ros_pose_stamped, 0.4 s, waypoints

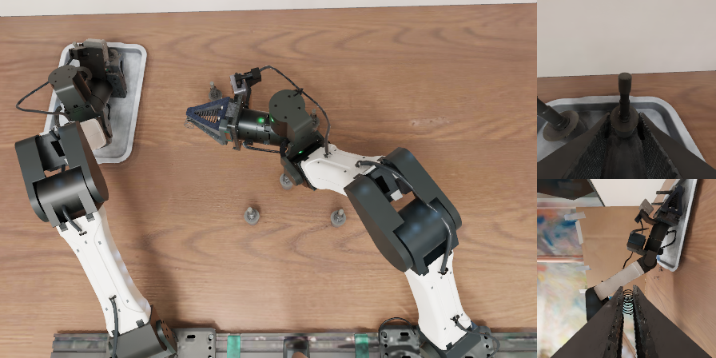R 396 177 178, 21 98 1, 0 1 -100, 15. L 620 404 30, 95 -11 -30, -11 -99 0, 26. Camera 24 24 895, 33 3 -94, -1 -100 -3
right_pose: {position: {x: 0.3959, y: 0.1773, z: 0.1779}, orientation: {x: -0.701, y: 0.072, z: -0.075, w: 0.706}}
right_gripper: {position: 0.0149}
left_pose: {position: {x: 0.6203, y: 0.4040, z: 0.0296}, orientation: {x: 0.806, y: -0.046, z: 0.589, w: 0.033}}
left_gripper: {position: 0.0261}

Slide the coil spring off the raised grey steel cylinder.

right_gripper: {position: 0.0091}
left_pose: {position: {x: 0.6199, y: 0.4045, z: 0.0318}, orientation: {x: 0.805, y: -0.049, z: 0.590, w: 0.036}}
left_gripper: {position: 0.0386}
